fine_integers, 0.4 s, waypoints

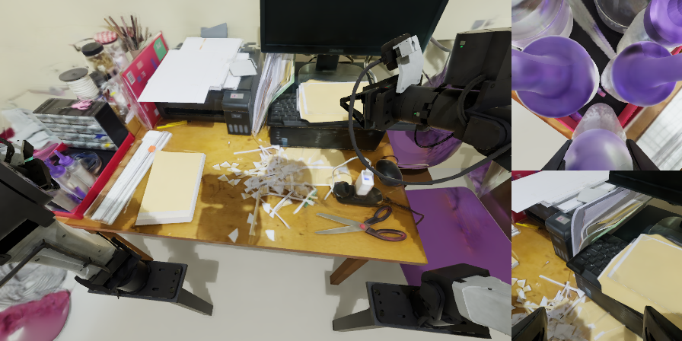R 320 -149 284, 71 60 -36, 64 -77 -1, 63. L 158 564 119, 33 22 -92, 58 -81 2, 32. Camera -83 0 562, 59 10 -80, 10 -99 -5
32029,-14921,28404,-21757,-7790,-14822,6295,15823,56438,11872,-28255,-9169,-5976,3219

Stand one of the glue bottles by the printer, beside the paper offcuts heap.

32107,-14915,28347,-21823,-7781,-14864,6410,16325,51463,17872,-28069,-9028,-6276,0
